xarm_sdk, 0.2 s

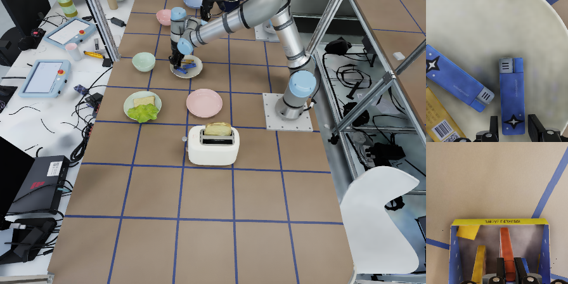R 498 -280 79, 24 10 -96, -36 93 0, 12. L 637 74 29, 9 11 -99, 51 85 14, 34. Camera 456 1138 999, -4 -49 -87, -100 -1 5
right.set_servo_cartesian([498.4, -280.3, 78.7, 179.8, 15.3, -159.2])
right.set_gripper_position(120)
left.set_servo_cartesian([636.7, 73.8, 29.3, 172.1, 1.3, 148.7])
left.set_gripper_position(333)

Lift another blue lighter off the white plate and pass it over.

right.set_servo_cartesian([498.4, -279.0, 75.6, 179.9, 14.9, -159.1])
right.set_gripper_position(248)
left.set_servo_cartesian([635.7, 75.4, 25.3, 172.5, 1.1, 148.7])
left.set_gripper_position(0)
